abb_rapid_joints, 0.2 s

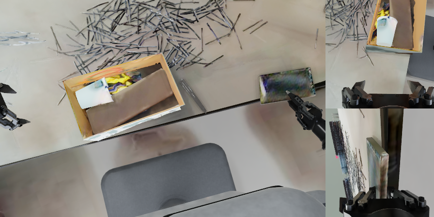R joints -102 43 24 70 122 -26 -46, 283 -423 9, 89 35 -29, -32 3 -95, 21. L joints 106 43 -38 -99 -66 10 43, 403 310 210, -3 -28 -96, -96 -25 10, 87. Camera 152 7 1199, 16 -4 -99, -25 -97 0
T_ROB_R: MoveAbsJ [-102.1,43.1,23.6,70.2,122.4,-25.8,-46.1], vmax, fine, tool0;
T_ROB_R: g_MoveTo 20.6;
T_ROB_L: MoveAbsJ [105.6,42.6,-38.0,-99.5,-65.8,10.1,43.4], vmax, fine, tool0;
T_ROB_L: g_MoveTo 86.7;

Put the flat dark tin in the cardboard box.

T_ROB_R: MoveAbsJ [-104.8,41.8,25.4,73.5,124.2,-25.3,-44.2], vmax, fine, tool0;
T_ROB_R: g_MoveTo 0.0;
T_ROB_L: g_MoveTo 87.8;
